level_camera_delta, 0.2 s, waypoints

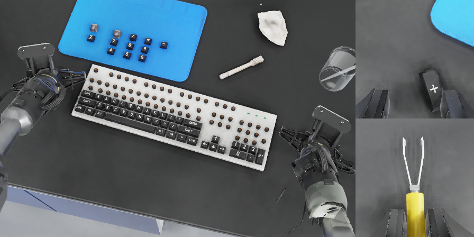R 312 947 315, 31 81 50, 87 -2 -50, 13. L -300 958 484, -13 79 60, 98 3 18, 37. Camera 990, 0 93 36, 100 0 0

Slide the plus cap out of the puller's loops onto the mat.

R500500500500500500487 L503494505519486508499
